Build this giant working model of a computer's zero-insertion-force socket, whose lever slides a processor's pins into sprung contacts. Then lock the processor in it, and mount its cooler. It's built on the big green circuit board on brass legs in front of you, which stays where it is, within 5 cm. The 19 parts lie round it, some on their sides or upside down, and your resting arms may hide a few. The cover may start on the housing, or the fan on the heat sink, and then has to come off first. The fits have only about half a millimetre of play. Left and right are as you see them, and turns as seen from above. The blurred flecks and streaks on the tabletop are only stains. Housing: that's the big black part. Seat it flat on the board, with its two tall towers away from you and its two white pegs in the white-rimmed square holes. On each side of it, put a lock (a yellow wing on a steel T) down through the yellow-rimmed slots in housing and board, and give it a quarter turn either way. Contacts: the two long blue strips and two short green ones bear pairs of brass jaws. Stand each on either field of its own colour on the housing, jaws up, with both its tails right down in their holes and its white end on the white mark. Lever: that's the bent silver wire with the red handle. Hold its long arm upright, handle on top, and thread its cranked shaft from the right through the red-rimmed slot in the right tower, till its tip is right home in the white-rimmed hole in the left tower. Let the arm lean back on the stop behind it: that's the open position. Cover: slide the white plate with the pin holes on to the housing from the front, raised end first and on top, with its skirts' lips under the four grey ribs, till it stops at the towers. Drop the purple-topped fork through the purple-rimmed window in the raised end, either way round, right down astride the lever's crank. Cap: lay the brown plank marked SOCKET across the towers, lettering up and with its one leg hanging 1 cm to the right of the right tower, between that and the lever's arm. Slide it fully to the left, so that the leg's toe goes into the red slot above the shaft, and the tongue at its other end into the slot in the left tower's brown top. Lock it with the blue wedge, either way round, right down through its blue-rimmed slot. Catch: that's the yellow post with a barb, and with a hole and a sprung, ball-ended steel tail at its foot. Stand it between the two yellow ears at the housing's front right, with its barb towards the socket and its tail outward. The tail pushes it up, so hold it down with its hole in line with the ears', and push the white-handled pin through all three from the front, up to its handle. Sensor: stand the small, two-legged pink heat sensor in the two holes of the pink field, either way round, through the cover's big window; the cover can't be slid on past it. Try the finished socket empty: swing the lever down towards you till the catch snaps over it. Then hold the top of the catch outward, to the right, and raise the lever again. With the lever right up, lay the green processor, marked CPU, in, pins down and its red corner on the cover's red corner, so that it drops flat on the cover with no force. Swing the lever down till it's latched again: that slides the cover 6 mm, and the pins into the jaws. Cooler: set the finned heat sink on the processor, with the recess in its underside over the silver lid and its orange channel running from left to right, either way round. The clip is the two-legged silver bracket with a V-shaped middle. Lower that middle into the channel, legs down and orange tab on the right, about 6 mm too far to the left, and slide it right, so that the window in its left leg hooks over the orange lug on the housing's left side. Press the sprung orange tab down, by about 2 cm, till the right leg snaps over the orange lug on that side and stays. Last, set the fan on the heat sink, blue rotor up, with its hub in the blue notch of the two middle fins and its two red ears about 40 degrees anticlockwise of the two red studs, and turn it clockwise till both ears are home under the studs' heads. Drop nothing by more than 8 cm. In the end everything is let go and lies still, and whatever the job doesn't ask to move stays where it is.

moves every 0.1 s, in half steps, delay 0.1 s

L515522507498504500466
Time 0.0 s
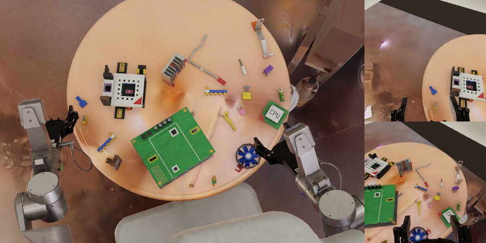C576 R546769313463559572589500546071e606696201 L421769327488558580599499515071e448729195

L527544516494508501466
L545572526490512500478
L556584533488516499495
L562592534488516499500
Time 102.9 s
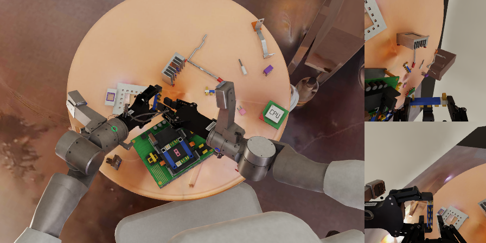C576 R482777333418521553554558561022e599719273 L481777336554557562517420558062e420722221

R490502508
R490500506
R490500506
R490502508
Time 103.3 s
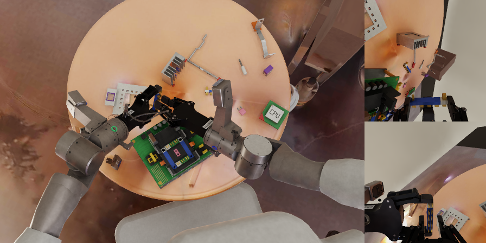C576 R480777334418521553555558561022e597720273 L481777336554557562517420558062e420722221

R490500506
R493500505
R495500503
hold
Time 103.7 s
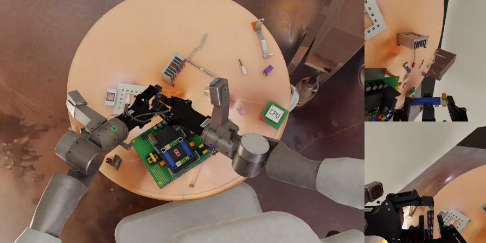C576 R479777335418521553554558561022e596721274 L481777336554557562517420558062e420722221

hold
hold
R500500502500500500477
R500500502500500500477
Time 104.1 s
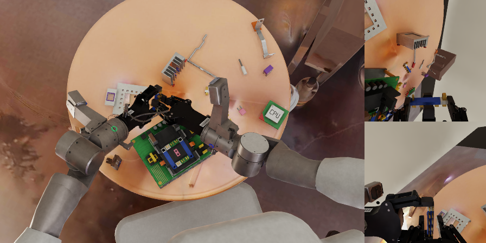C576 R479777335418521553554557561017e596721274 L481777336554557562517420558062e420722221

R500500500500500500488
R500500500500500500490
R500500500500500500490
R500500500500500500490
L500500500500500500514
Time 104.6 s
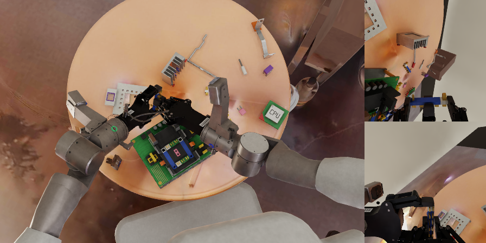C576 R479777335418521553554557561011e596721274 L481777336554557562517420558062e420722221

L500500500500500500507
L500500500500500500505
hold
hold
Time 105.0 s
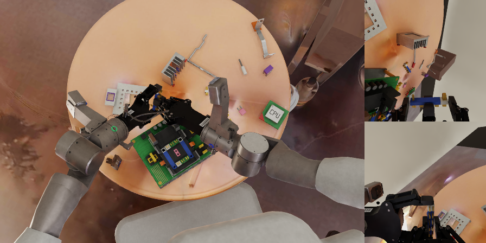C576 R479777335418521553554557561011e596721274 L481777336554557562517420558068e420721221

hold
L497496495
L493494492
L488492489
L485490486
L480484479e498500473
